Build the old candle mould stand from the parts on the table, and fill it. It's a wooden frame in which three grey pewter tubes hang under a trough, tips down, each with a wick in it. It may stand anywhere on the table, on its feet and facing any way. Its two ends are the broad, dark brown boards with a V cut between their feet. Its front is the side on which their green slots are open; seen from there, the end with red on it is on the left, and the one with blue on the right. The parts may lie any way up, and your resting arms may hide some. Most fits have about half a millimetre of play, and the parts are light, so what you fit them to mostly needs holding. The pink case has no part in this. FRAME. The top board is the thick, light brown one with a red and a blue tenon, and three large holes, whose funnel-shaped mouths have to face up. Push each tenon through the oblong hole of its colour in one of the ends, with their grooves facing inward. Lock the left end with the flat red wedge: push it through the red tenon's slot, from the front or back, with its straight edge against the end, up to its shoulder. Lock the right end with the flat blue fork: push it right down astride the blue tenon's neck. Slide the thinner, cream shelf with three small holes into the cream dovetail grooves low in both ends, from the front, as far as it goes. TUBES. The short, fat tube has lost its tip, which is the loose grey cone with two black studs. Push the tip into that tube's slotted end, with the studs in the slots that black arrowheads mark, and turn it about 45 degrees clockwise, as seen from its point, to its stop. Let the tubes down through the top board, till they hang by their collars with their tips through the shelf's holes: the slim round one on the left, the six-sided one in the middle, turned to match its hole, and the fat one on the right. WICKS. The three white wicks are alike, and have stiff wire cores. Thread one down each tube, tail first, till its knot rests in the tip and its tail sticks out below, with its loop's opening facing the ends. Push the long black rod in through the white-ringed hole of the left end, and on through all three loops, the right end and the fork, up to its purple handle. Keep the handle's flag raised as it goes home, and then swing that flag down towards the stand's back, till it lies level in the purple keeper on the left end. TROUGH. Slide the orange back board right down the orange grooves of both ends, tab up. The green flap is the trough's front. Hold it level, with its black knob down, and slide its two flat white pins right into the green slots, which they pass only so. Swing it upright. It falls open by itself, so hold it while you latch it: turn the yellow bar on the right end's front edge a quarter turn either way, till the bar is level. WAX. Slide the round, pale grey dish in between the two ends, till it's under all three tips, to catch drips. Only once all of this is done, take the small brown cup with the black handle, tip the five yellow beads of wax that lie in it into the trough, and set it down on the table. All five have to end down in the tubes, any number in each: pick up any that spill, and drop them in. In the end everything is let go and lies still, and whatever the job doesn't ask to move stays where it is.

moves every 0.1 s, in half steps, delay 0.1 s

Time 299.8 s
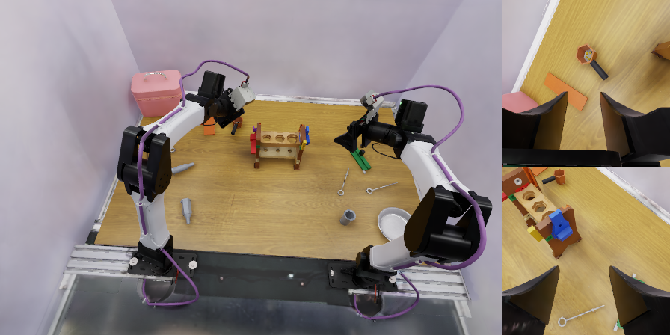C557 R572661389434538564570500572069 L477677420540568562549541423044

L423506466485494517500
L438496472491494513500
L436496469489494513500
L433496463487496513500
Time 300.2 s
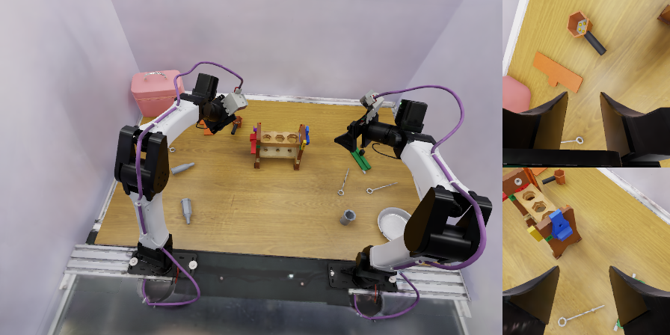C557 R572661389434538564570500572069 L469683416533577554547536420044

L424502453483496515500
L416504446479494518500
L415504440477494518500
L421504438475496518500
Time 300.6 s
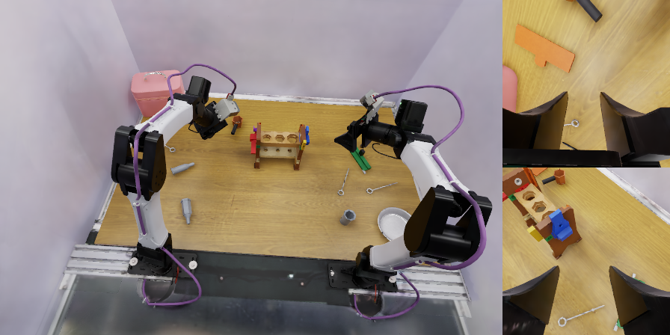C557 R572661389434538564570500572069 L459688410526586545547530417044

L423502431473498516500
L422500428473498514500
L424500423473498514500
L428498419471498514500
